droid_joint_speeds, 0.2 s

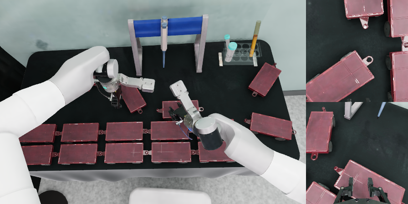R joints 38 36 -64 -106 75 39 -39, 465 -17 82, 60 37 -71, 52 -85 0, 30. L joints -93 33 118 -70 -26 29 -61, 494 216 72, 0 -1 -100, -100 3 0, 31. Camera 142 2 886, 39 8 -92, 5 -100 -7

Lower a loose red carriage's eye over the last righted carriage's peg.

[0.02, -0.36, -0.08, 0.16, -0.01, 0.01, -0.20, 0.55, 0.06, 0.12, -0.09, 0.08, -0.16, 0.18, 0.06, 0.56]
